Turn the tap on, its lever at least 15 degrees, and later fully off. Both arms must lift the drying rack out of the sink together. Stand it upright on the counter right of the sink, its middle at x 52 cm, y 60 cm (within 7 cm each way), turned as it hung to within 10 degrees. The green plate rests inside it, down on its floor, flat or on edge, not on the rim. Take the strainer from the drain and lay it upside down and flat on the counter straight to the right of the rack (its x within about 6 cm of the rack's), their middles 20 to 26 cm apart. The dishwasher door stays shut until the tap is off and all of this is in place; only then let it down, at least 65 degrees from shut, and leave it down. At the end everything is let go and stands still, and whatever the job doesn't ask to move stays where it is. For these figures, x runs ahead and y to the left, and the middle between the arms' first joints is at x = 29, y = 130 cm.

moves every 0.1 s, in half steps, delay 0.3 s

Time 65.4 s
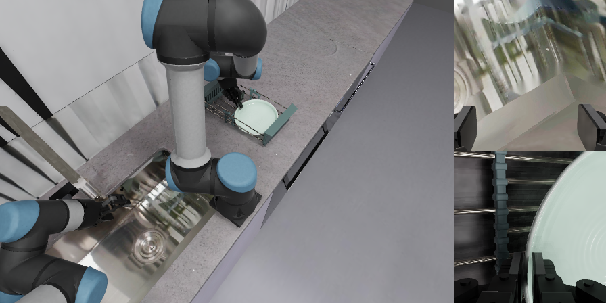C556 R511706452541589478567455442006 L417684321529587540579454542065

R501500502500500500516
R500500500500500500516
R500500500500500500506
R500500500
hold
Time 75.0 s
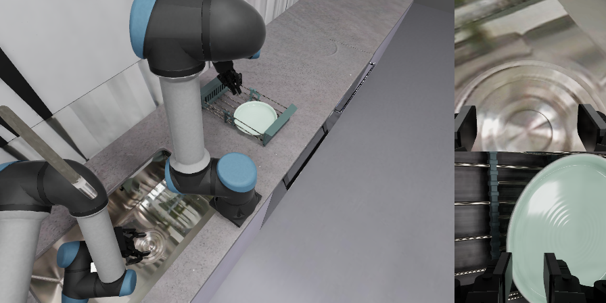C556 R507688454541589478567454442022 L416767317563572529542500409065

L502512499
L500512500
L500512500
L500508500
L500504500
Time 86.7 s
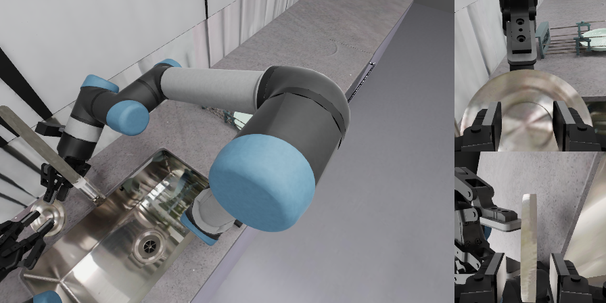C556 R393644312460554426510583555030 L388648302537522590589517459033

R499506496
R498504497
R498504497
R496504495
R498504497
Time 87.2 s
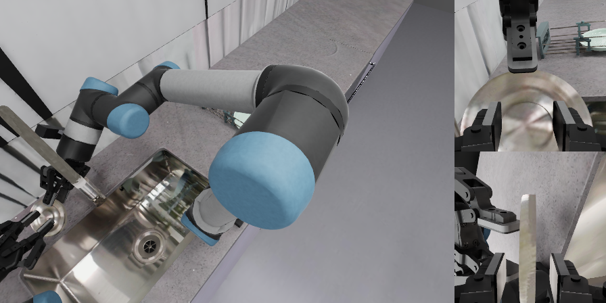C556 R392645311460554426510583555030 L388648302537522590589517459033

R496504495
R498506497
R498506494
R499504496
R499504496
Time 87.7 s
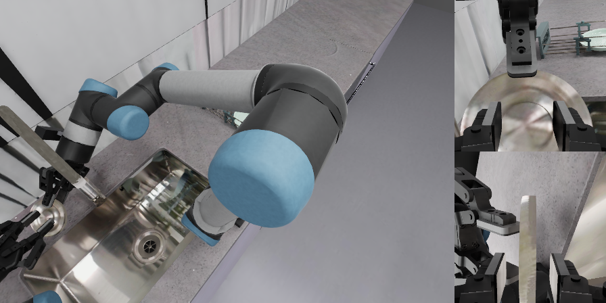C556 R392646310460554426510583555030 L388648302537522590589517459033

hold
hold
R500502500500500500470
R500502500500500500470
R500500500500500500471
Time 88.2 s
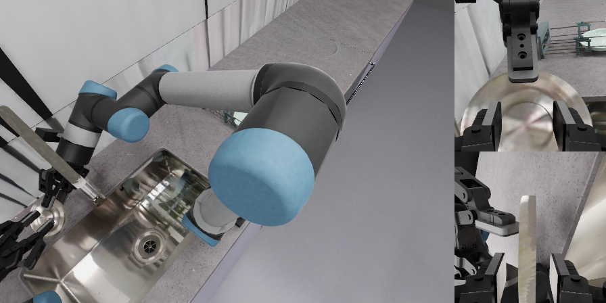C556 R392646310460554426510583555030 L388648302537522590589517459033

R500500500500500500486
R500500500500500500489
R498500501500500500489
R500500500500500500489
hold
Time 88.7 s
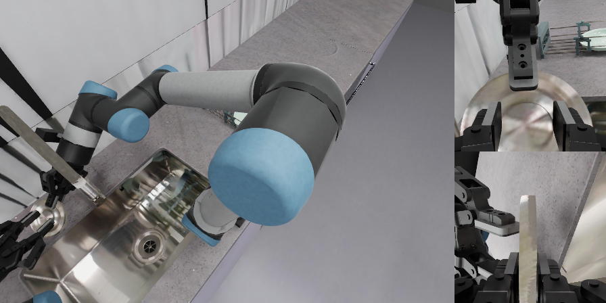C556 R392646310460554426510583555011 L388648302537522590589517459033

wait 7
L500498500500500500514
L500498500500500500511
L500498500500500500511
L500500500500500500505
hold
hold
hold
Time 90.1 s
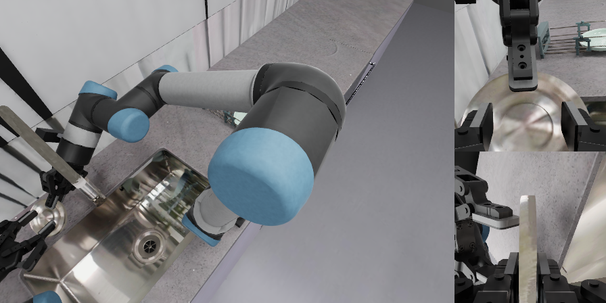C556 R392646310460554426510583555011 L388648302537522590589517459044

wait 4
L499494496
L498488491
L498488491
R502492506 L496486491
R505484514 L493484488
R509476518 L492480483
R507476520 L494480485
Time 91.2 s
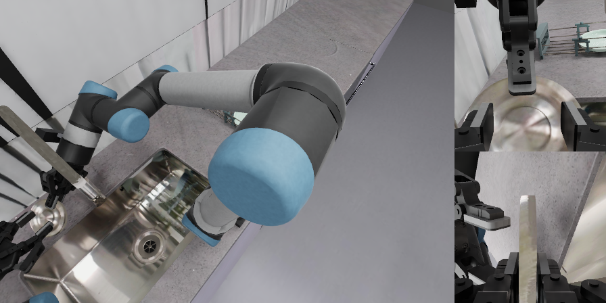C556 R392646310460554426510583555011 L388646301538522590589517458044

R507476520 L495480486
R506476518 L495482486
R504484512 L496490491
R500492507 L496496495
R498496504
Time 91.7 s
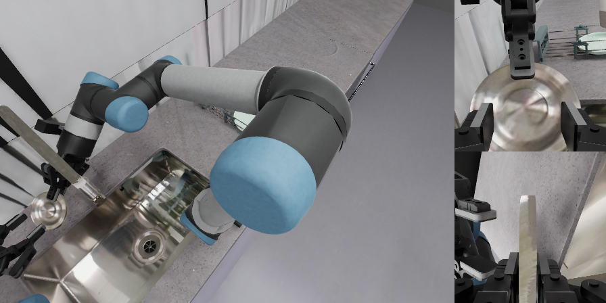C556 R394642313461554426511583555011 L387642297538522590589517458044

R498496504
R497496502
R497498502
hold
hold
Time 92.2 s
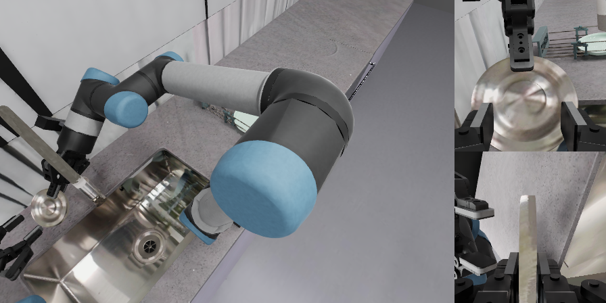C556 R394641314461554426510583555011 L387641297538522590589517459044

hold
R500502507499502496490
R504508529495512486490
R510514560488526471490
R517520590480542460490
R528526611473556448490
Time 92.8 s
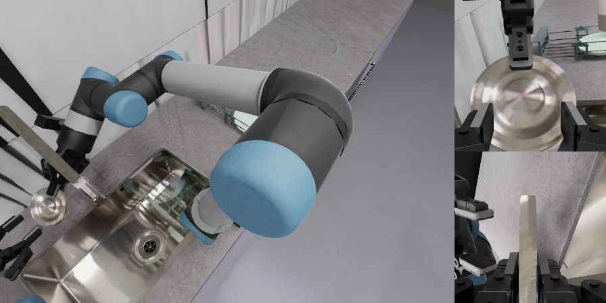C556 R394641316461555426514583554011 L386641297537522590589517459044

R542528626464566439490
R557528630457572432490
R570524627448576431490
R580520620443580430490
R586514608437582432490
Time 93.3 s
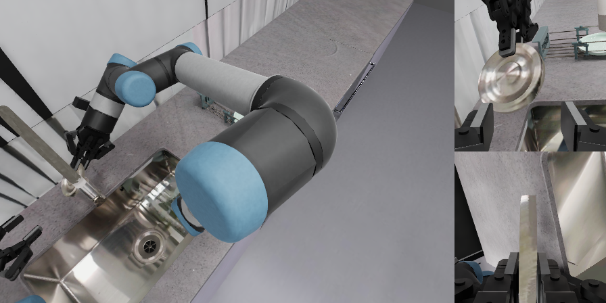C556 R400646338454556432559577524011 L386641297537522590590517459044

R590508593433580438490
R589502576431576444490
R583496560431570452490
R574492545434562459490
R562488533442554466490
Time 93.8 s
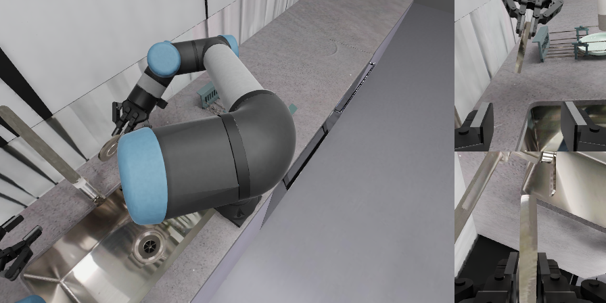C556 R419649364441553438581530449011 L386641297537522590590517459044

R551490524451544474490
R536490515461532482490
R520494507476520491490
R508498501489508496490
hold
